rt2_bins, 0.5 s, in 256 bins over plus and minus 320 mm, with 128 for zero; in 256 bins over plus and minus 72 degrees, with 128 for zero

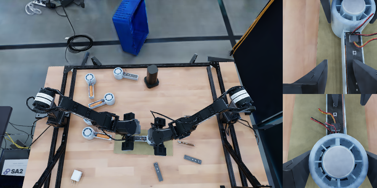R -105 -41 42, 3 56 -83, 100 -5 0, 59. L -83 38 52, -3 -58 -82, -100 4 1, 31. Camera -307 14 1035, 42 -1 -91, -2 -100 0

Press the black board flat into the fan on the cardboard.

0 128 128 128 128 128 128 119 132 134 134 130 123 123 153
